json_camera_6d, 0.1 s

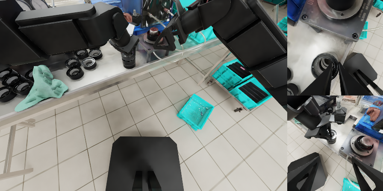R 63 -209 338, -68 5 73, 43 -78 45, 85. L -53 -189 415, 24 14 96, 80 53 -28, 16. Base. Camera 343, 2 -49 -87
{"right": {"position": [0.063, -0.209, 0.338], "rotation": [-0.594, -0.619, -0.514, 0.429, -0.784, 0.448], "gripper": 0.085}, "left": {"position": [-0.053, -0.189, 0.415], "rotation": [0.544, -0.839, -0.013, 0.803, 0.526, -0.279], "gripper": 0.016}, "base": [0.000, 0.000, 0.000]}

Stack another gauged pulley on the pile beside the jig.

{"right": {"position": [0.063, -0.209, 0.339], "rotation": [-0.594, -0.620, -0.512, 0.430, -0.783, 0.449], "gripper": 0.086}, "left": {"position": [-0.052, -0.188, 0.417], "rotation": [0.545, -0.838, -0.011, 0.803, 0.526, -0.280], "gripper": 0.001}, "base": [0.000, 0.000, 0.000]}
